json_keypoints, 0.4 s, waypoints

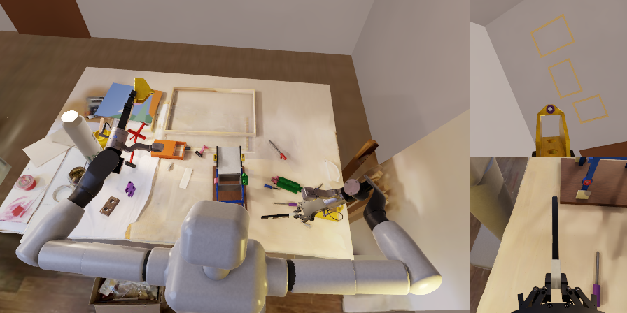R 282 -281 92, -9 68 -72, 99 15 2, 12. L 558 365 404, 95 -14 28, 32 35 -88, 42. Camera -195 -36 1152, 57 1 -82, 6 -100 3
{"right": {"points": [292.8, -362.9, 178.6, 266.4, -283.2, 91.4, 297.9, -278.5, 91.9]}, "left": {"points": [444.3, 382.7, 370.0, 567.9, 376.3, 376.6, 548.3, 354.5, 431.3]}}

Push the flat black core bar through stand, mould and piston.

{"right": {"points": [293.0, -362.9, 178.8, 272.4, -282.4, 91.6, 292.2, -279.5, 92.0]}, "left": {"points": [438.0, 262.3, 364.0, 541.4, 202.6, 391.7, 508.1, 179.2, 420.5]}}
